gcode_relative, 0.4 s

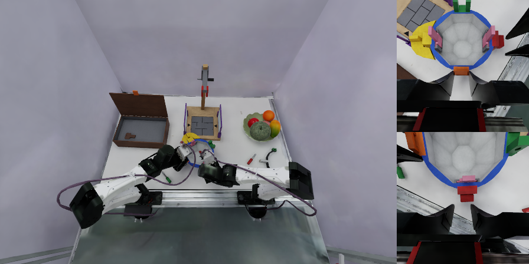R 118 -54 89, 53 27 -81, 48 -88 2, 47. L 187 86 99, 44 -69 -58, -85 -53 -2, 40. Camera -132 25 973, 50 -2 -87, -1 -100 2

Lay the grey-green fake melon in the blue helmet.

T1 G91 G1 X0.5 Y-13.7 Z33.1 A-0.5 B-0.5 C-1.4 S54.7
T2 G91 G1 X0.2 Y-0.1 Z0.4 A0.3 B0.0 C-0.1 S0.0
